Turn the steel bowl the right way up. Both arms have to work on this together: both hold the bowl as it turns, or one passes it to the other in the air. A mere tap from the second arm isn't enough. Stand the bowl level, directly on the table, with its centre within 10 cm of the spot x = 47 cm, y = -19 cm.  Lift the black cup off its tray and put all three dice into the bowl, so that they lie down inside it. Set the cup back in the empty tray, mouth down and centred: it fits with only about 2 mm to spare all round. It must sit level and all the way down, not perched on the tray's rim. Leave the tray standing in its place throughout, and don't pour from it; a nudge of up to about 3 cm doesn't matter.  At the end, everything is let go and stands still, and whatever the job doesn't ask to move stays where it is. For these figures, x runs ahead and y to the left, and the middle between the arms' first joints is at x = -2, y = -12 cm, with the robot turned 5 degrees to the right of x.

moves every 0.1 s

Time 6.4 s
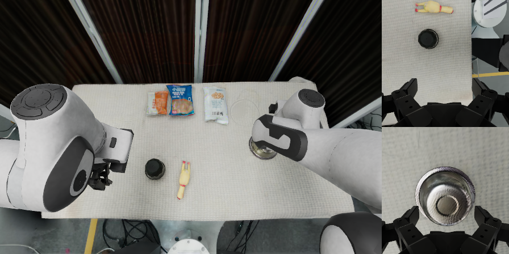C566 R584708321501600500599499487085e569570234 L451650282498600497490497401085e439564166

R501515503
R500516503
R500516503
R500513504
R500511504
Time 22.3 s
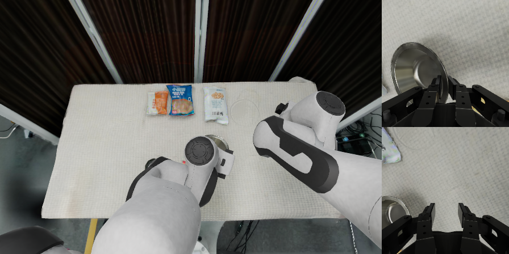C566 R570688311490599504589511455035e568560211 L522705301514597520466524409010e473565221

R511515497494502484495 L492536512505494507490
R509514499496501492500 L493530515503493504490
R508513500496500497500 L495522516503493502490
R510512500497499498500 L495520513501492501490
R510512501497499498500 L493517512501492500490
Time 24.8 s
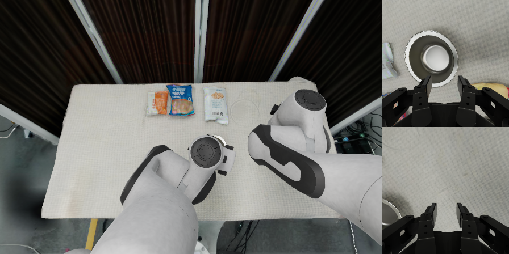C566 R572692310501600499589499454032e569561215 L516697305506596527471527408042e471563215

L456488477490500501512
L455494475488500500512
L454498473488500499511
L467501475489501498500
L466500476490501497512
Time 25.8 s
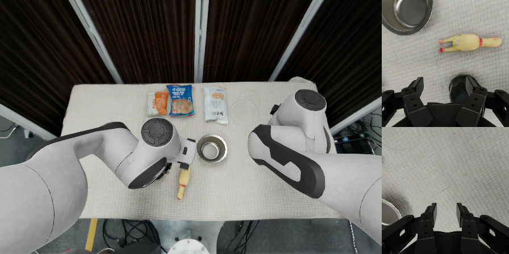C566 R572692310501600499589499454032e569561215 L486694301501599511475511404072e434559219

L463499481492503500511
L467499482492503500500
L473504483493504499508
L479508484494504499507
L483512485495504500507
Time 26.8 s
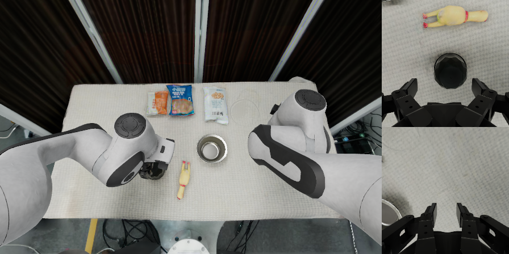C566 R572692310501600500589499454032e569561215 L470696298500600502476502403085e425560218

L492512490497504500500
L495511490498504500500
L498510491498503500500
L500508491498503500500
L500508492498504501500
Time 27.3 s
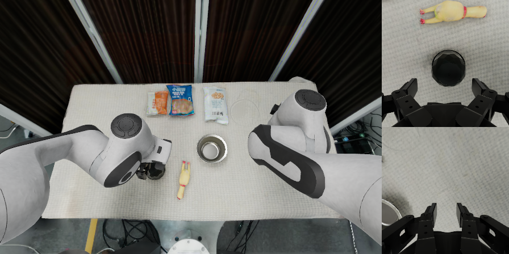C566 R572692310501600500589499454032e569561215 L468697297501600501476501403085e424560218

L501507492498504501500
L500507492498504501500
L500507493
L499505495
L499503498e499501501
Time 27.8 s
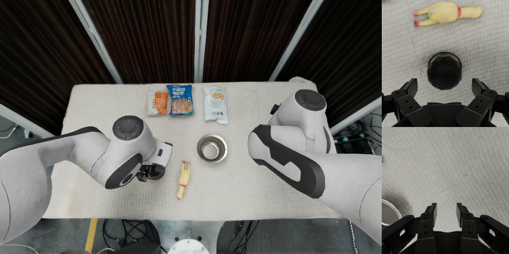C566 R572692310501600500589499454032e569561215 L469699295500600499473499404085e424560219

hold
hold
L499499502
L499499502
L499498502
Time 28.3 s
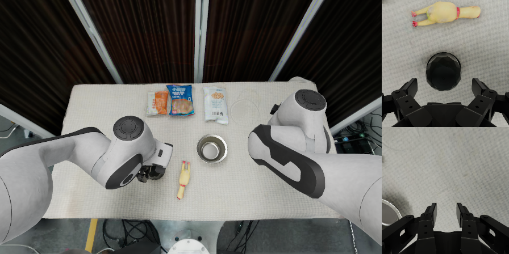C566 R572692310501600500589499454032e569561215 L469700295500600499473499404085e425560219

L499498502
L499498502
L499499502
hold
hold
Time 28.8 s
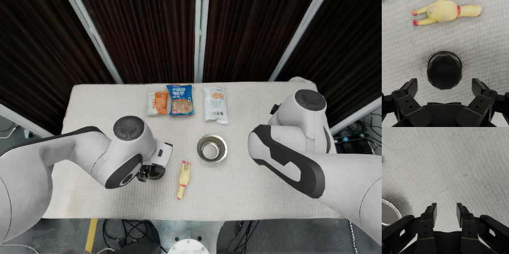C566 R572692310501600500589499454032e569561215 L468699295500600500472499404085e424560219

hold
hold
hold
L501512499
L502522499
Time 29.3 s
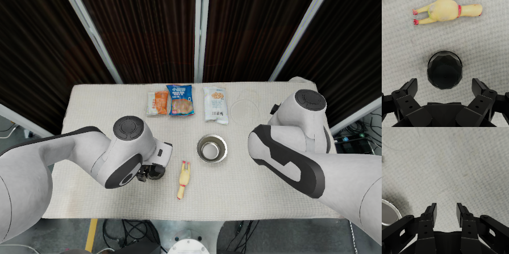C566 R572692310501600500589499454032e569561215 L468700295500600499473499404085e425560220

L503523499
L502525498
L500522499
L499520499
L500517499
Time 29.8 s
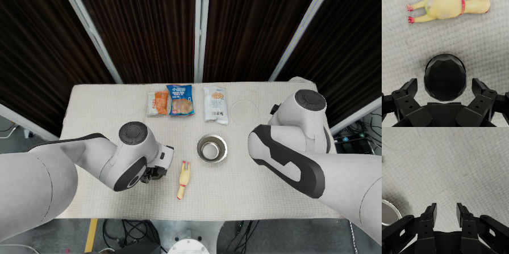C566 R572692310501600500589499454032e569561215 L469709295499600499473499404085e434561227

L500514499
L501510499
L504510499
L507511498499499496500
L508513498499499496500
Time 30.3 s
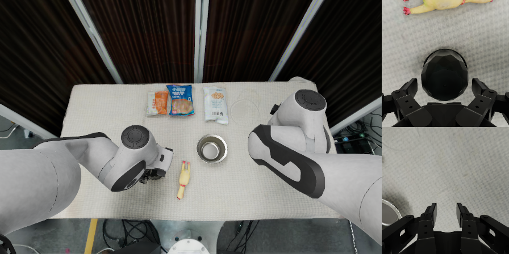C566 R572692310501600500589499454032e569561215 L466711296496600502473500404085e434562229

L510515497498500495500
L511513496498500495500
L511510497497500495500
L511508497498500495500
L509506498498500496500
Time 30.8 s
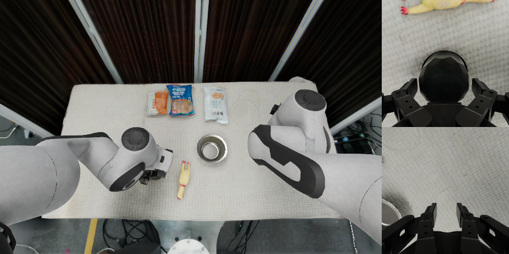C566 R572692310501600500589499454032e569561215 L467713296497600501473501404085e432563232

L509505498498500496500
L509505498498500496500
L508505498498500496500
L507504499498500497500
L504503500
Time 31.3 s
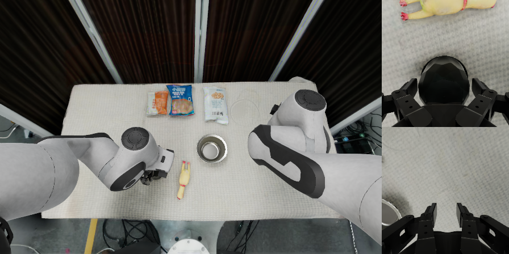C566 R572692310501600500589499454032e569561215 L469715295500600500473500404085e431564233

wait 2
L498499500
L497498500
L497498499
L497498499
L497498500
L497498500
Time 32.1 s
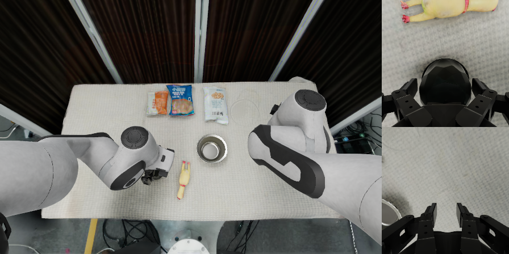C566 R572692310501600500589499454032e569561215 L470715295502600499473499404085e429565235

L497498500
L497498500
L497498500
L498498500
L498498500
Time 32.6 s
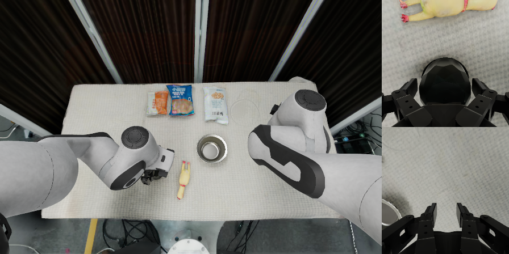C566 R572692310501600500589499454032e569561215 L469715295501600499473499404085e429564234

hold
hold
hold
L500501498
L500501498
L500501498
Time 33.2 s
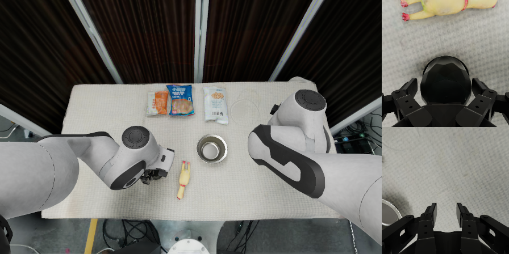C566 R572692310501600500589499454032e569561215 L469714296500600500472500404085e430564234

L500501498500499499460
L500501498500499499460
L500501498500499499460
L501501498500499499460
L501501498500499499460
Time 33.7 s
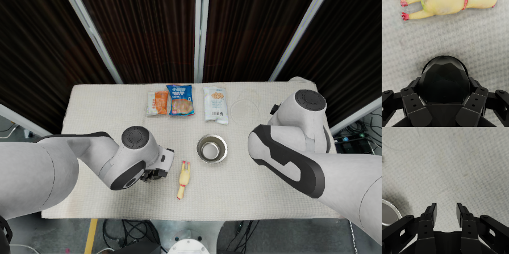C566 R572692310501600500589499454032e569561215 L469714295500600500473500404068e430564234

L501501498500499499460
L501501498
L501501499
L501501499
L501501499
L501501499
L501501499
L501497499
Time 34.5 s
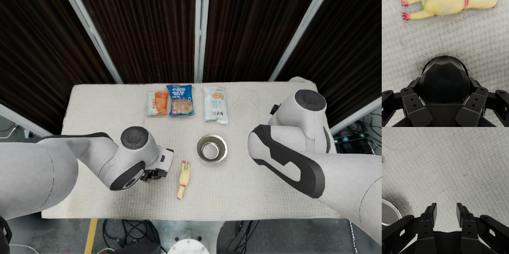C566 R572692310501600500589499454032e569561215 L469714295500600500474500404068e430564233

L501493499
L501486499
L498481501
L491468504501503503490
L484459505502503505490
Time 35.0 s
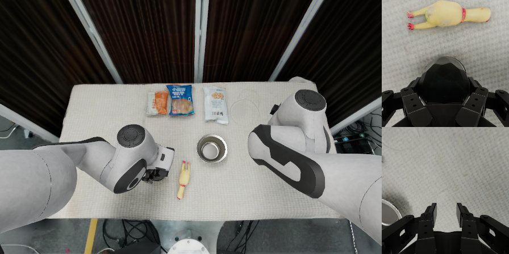C566 R572692310501600500589499454032e569561215 L471711294505600498476500403068e431562229

L482464505502503506490e494489462
L468470504501503505490e476494466
L457473505501502503490e460499469
L452476507
R486501497 L452481507
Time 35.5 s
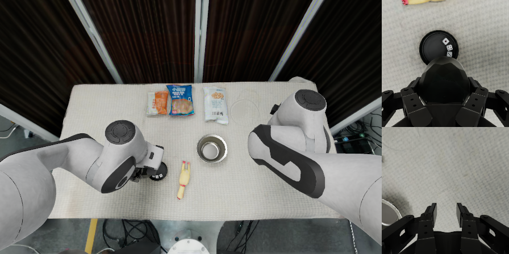C566 R572692310501600500589499454032e569561215 L460703294497600499475498403068e430559219

R471501494 L457484505501502496490
R458502491 L459488504500503496490
R462502491 L471490504501503497490
R460502488 L469491505501503498490
R460502486 L465492505501503498490
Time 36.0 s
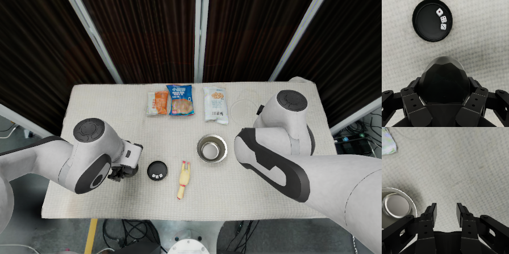C566 R560692309500600499590500456032e566561215 L444701294499600499476499403068e418560212

R456502485 L457493505501504499490
R465501486 L465492506501503499490
R464501485 L462491507501503499490
R463500485 L460491508501503499490
R458500484501503499500 L453490509501503499490
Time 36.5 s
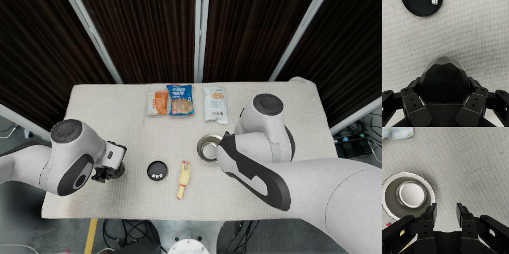C566 R546693307500600499589500455032e563561215 L430702293499600498476498403068e414561209

R467500486501503499500 L461490509502503499490
R465500485 L459490509502503499490
R464500485 L457491509502503499490
R460501485 L452491509501503500490
R468501487 L460491509501503500490
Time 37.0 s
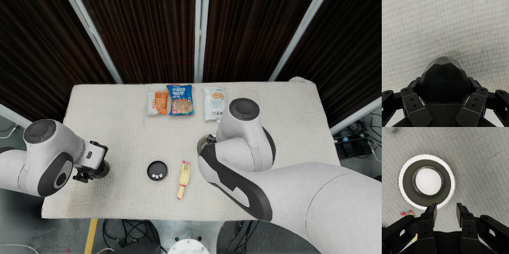C566 R531693304499600499589500455032e561561214 L416701293500600499476499403068e411562206

R466502487 L458491509501503500490
R464502488 L456492509501503500490
R459503488 L450492509501503500490
R467503491 L459492509501503500490
R465504492 L473493509501503499490
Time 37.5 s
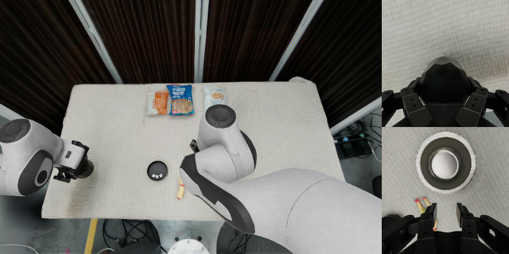C566 R517693299499600499589501454032e558561214 L401701294500600499476499403068e408563205

R463504494 L488493509501503499490
R458504494 L495494509501504500490e489505496
R467504496 L496494509501504500490
R465504495 L495494509501504500490
R464504494 L496494508
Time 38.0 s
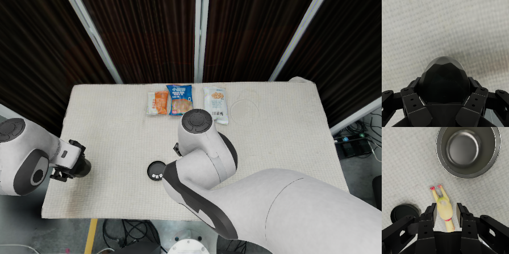C566 R503694297498600499589501454032e555562216 L399700295500600499474499403068e407564204

R459504493501501497500 L497496507
R468503494500501497500 L499498504
R466503494500501497500
R465503494500501497500
R461503493500501496500
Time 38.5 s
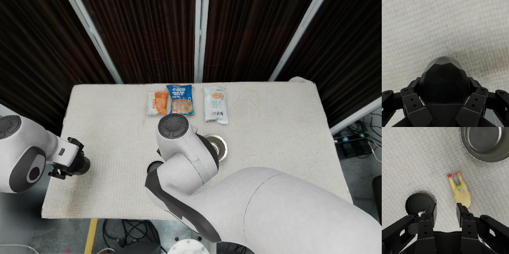C566 R489694294497600500589502454032e551564219 L399699296501600500473500404068e404565203

R469503494500501496500
R467504493500501496500
R466504493500501496500
R465503493500501496500
R469503494500501496500
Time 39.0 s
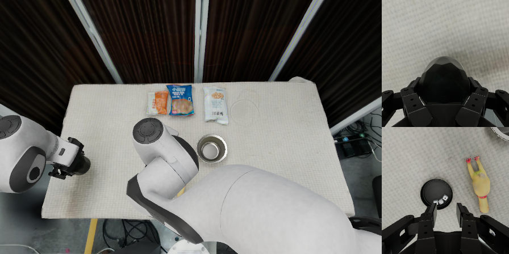C566 R477695292497600499589502454032e548566223 L399699296501600500473500404068e404565203

R476508496500501496500
R483513498501501496500
R489516499501501496500
R492516500501501496500
R493514501501501496500
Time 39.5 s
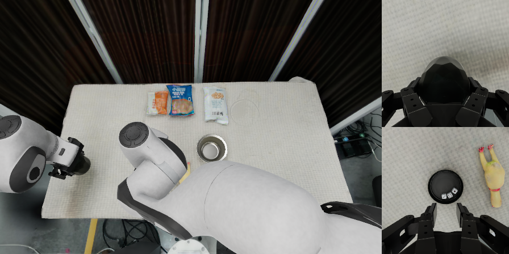C566 R469699289498600498589501454032e544570227 L399699296501600500473500404068e404565203

R493511502502501497500
R493510502502501497500
R494509502503501497500
R494509502503501497500
R496508502503501497500
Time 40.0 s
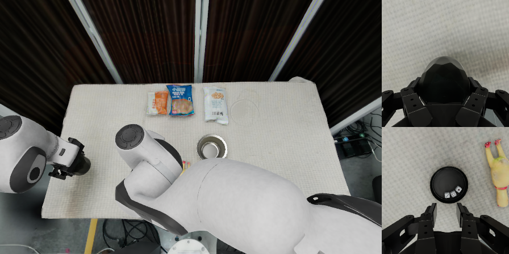C566 R466702289499600497589500454032e542572229 L399699296501600500473500404068e404565203

R497506503503501498500
R499504504503501498500
R500502504503501498500
R501501504503501497500
R501501504503501497500
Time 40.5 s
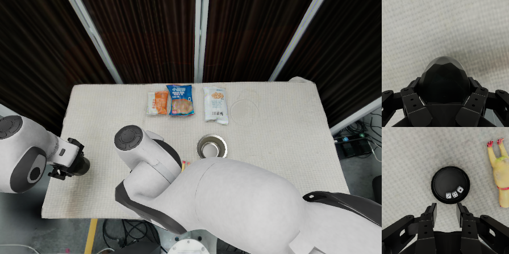C566 R466703289499600498589500454032e542572230 L399699296500600499473499404068e405565203

R500501502502501498500
hold
hold
hold
hold
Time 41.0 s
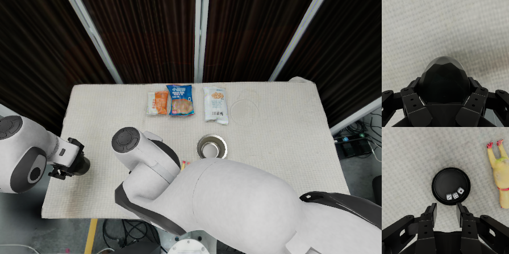C566 R465703290500600499589499454032e541573230 L399699296500600500473500404068e405565203

hold
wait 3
R501500500500517500535
R501500500500534500535
R500500499500547500534
R499499498500552500520
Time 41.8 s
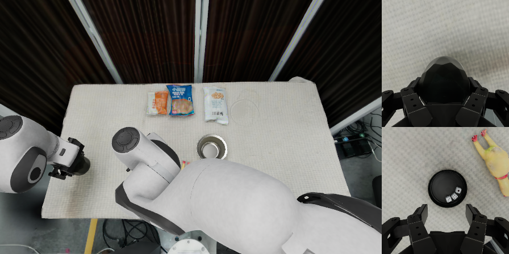C566 R466704290502600500569499428063e540573230 L399699296500600500473500404068e405565203

R501501502500545501508
R505504507499536502500
R508506511499530502500
R510509515499527503500
R508511516499526503500
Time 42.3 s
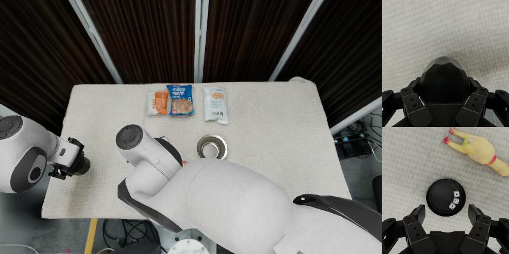C566 R470706294503600501531500405067e538574230 L399699296500600500473500404068e405565203

R507513515499525503500
R502510510499518503500
R499511506499513503500
R496511503499509503500
R496512502499508503500
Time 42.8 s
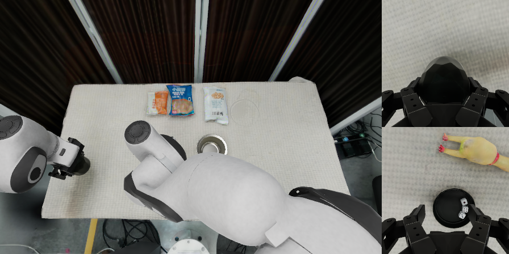C566 R473710298503600500513500401067e537576232 L399699296500600500473500404068e405565203

R496510501499506503500
R496509501499505503500
R495509500499503503500
R495509500499502503500
R495509499499502503500
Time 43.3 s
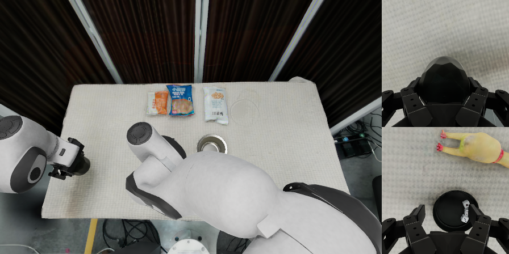C566 R473713299503600500510499400067e536578234 L399699296500600500473500404068e405565203

R495507499500502503500
R496505500500502503500
R496502500500502503500
R496500500500502503500
R496499500500502503500
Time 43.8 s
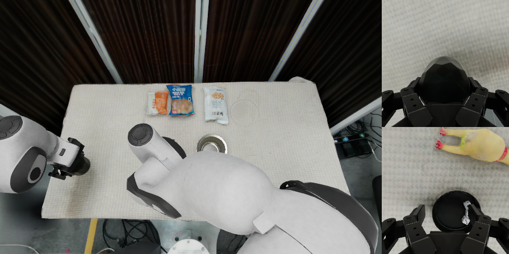C566 R472715299502600500509500400067e535579235 L399699296500600500473500404068e405565203

R496499499
R498499499
R499500498
R501500498
R501500498
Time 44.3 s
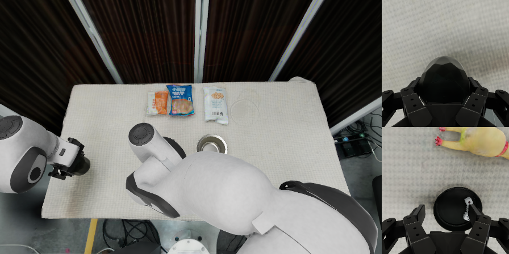C566 R471715299500600500507500400067e535579235 L399699296500600500473500404068e405565203

R502500498
R502500498
R502500498
R502499499
R501499499
hold
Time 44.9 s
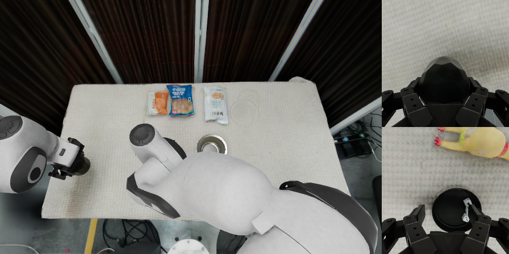C566 R472716298500600500508500400067e535579235 L399699296500600500473500404068e405565203

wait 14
R500502500
R500503500
R500504500
R500506500
R499507501
R499508501
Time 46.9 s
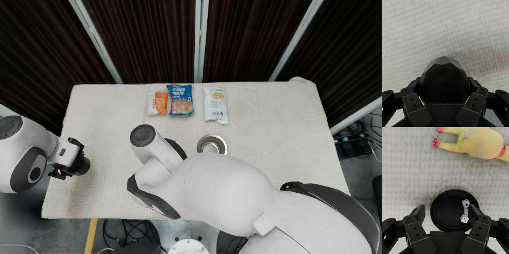C566 R472716298500600499508499400067e535578234 L399699296500600500473500404068e405565203

R499509502
R498510502
R498509503
R498509503
R497508504
R497508504
R497508504
R497508504
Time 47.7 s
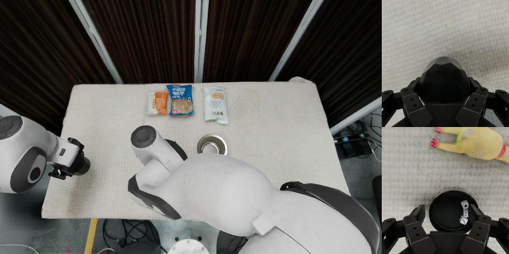C566 R472717297500600500508500400067e535578234 L399699296500600500473500404068e405565203

R497508504
R497506503
R497504503
R497502504
R498502503
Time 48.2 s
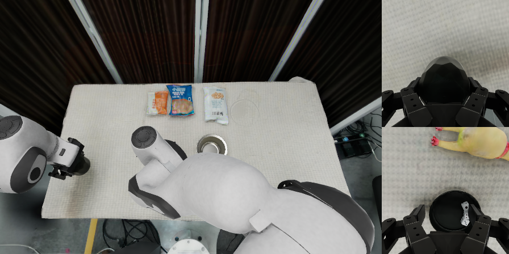C566 R472718298499600500508500400067e535579235 L399699296500600500473500404068e405565203

R499502502
R500502501
hold
hold
hold
